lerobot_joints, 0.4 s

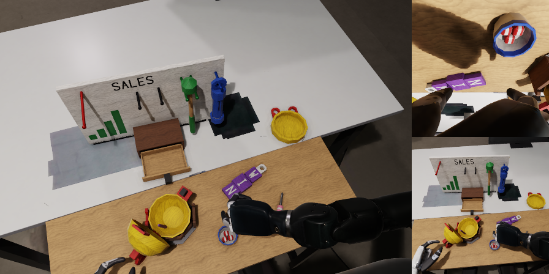R joints -50 -45 71 -34 -76 -5 34, 369 -68 73, 49 2 -87, -5 100 0, 67, tips -31 69 171, -32 150 178, -32 98 117, -52 101 114, -69 103 109. L joints 7 53 -47 -36 -27 1 51, 305 203 94, 59 -80 -7, 80 60 -2, 22, tips -7 89 173, -7 134 184, 6 98 122, 25 101 123, 44 103 122. Camera 141 72 862, 48 -13 -87, -25 -97 0
{"right_j1.pos": -50.4, "right_j2.pos": -44.9, "right_j3.pos": 71.2, "right_j4.pos": -34.3, "right_j5.pos": -76.0, "right_j6.pos": -5.3, "right_j7.pos": 33.8, "right_grip.pos": 68, "right_thumb_x.pos": -30.6, "right_thumb_y.pos": 69.0, "right_thumb_z.pos": 171.4, "right_index_x.pos": -32.5, "right_index_y.pos": 149.9, "right_index_z.pos": 178.4, "right_middle_x.pos": -32.5, "right_middle_y.pos": 98.4, "right_middle_z.pos": 116.9, "right_ring_x.pos": -51.5, "right_ring_y.pos": 100.9, "right_ring_z.pos": 113.8, "right_little_x.pos": -69.5, "right_little_y.pos": 102.9, "right_little_z.pos": 108.6, "left_j1.pos": 6.7, "left_j2.pos": 53.3, "left_j3.pos": -46.6, "left_j4.pos": -35.5, "left_j5.pos": -26.8, "left_j6.pos": 1.1, "left_j7.pos": 51.5, "left_grip.pos": 23, "left_thumb_x.pos": -7.0, "left_thumb_y.pos": 88.9, "left_thumb_z.pos": 172.6, "left_index_x.pos": -6.6, "left_index_y.pos": 134.0, "left_index_z.pos": 183.9, "left_middle_x.pos": 6.2, "left_middle_y.pos": 98.1, "left_middle_z.pos": 122.3, "left_ring_x.pos": 25.5, "left_ring_y.pos": 100.6, "left_ring_z.pos": 123.3, "left_little_x.pos": 43.9, "left_little_y.pos": 103.1, "left_little_z.pos": 122.4}

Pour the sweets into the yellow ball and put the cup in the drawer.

{"right_j1.pos": -50.4, "right_j2.pos": -44.9, "right_j3.pos": 71.2, "right_j4.pos": -34.3, "right_j5.pos": -76.0, "right_j6.pos": -5.3, "right_j7.pos": 33.8, "right_grip.pos": 73, "right_thumb_x.pos": -30.6, "right_thumb_y.pos": 69.2, "right_thumb_z.pos": 171.5, "right_index_x.pos": -32.5, "right_index_y.pos": 149.8, "right_index_z.pos": 178.4, "right_middle_x.pos": -32.5, "right_middle_y.pos": 98.4, "right_middle_z.pos": 116.9, "right_ring_x.pos": -51.5, "right_ring_y.pos": 100.9, "right_ring_z.pos": 113.8, "right_little_x.pos": -69.5, "right_little_y.pos": 102.9, "right_little_z.pos": 108.6, "left_j1.pos": 4.1, "left_j2.pos": 61.3, "left_j3.pos": -42.6, "left_j4.pos": -38.0, "left_j5.pos": -19.3, "left_j6.pos": -0.9, "left_j7.pos": 43.9, "left_grip.pos": 30, "left_thumb_x.pos": -7.0, "left_thumb_y.pos": 89.4, "left_thumb_z.pos": 172.5, "left_index_x.pos": -6.6, "left_index_y.pos": 133.4, "left_index_z.pos": 183.7, "left_middle_x.pos": 6.2, "left_middle_y.pos": 98.1, "left_middle_z.pos": 122.3, "left_ring_x.pos": 25.5, "left_ring_y.pos": 100.6, "left_ring_z.pos": 123.3, "left_little_x.pos": 43.9, "left_little_y.pos": 103.1, "left_little_z.pos": 122.4}
